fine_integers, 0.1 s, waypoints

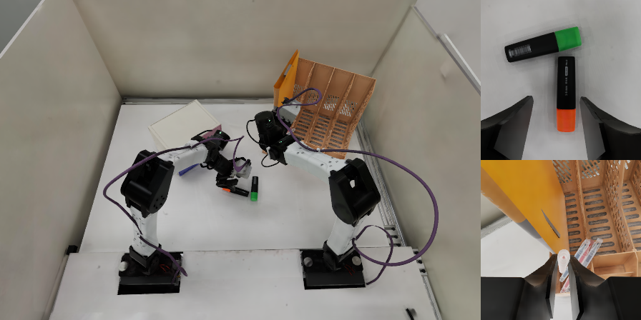R 462 -152 210, 87 -42 -26, -48 -86 -20, 11. L 289 15 62, -22 -67 -71, -94 34 -4, 56. Camera -171 22 969, 52 -2 -85, -2 -100 1
46240,-15199,20955,22550,-7736,18081,1068,28876,1456,6208,13916,-20150,6186,5649

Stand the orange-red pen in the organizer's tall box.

47427,-14655,17661,22580,-7866,18354,880,28182,1867,2751,14105,-20008,5628,5754
